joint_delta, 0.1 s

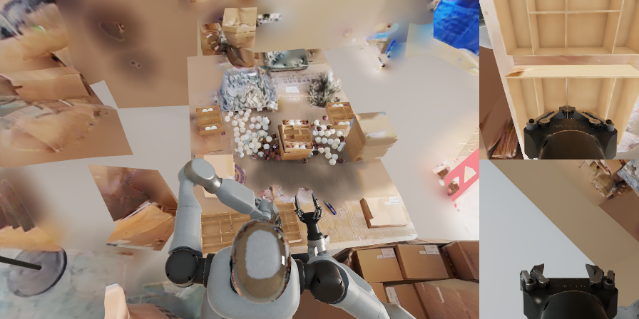R joints -109 33 14 123 149 -16 -56, 353 -220 359, 85 30 44, 10 73 -68, 79. L joints 160 82 -84 -104 78 -26 22, 308 -163 52, 8 -41 -91, 98 19 0, 2. Camera -108 40 1422, 51 3 -86, 7 -100 0

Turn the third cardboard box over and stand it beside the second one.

R500500500500500500500501 L502502501498500500501498
